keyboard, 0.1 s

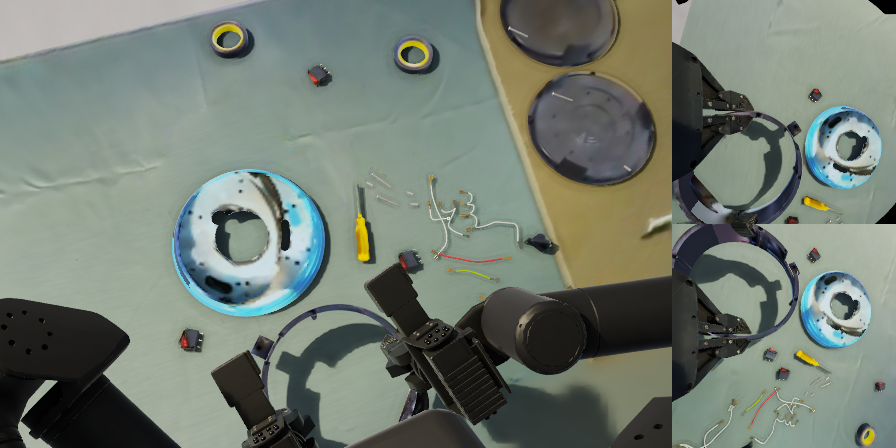R 89 964 149, -20 94 27, 82 0 58, 8. L -83 963 36, -15 96 25, 85 0 52, 8. Camera 1044, 0 95 31, 100 0 0

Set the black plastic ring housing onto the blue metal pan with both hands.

R> f1 s1 x8 L> x8
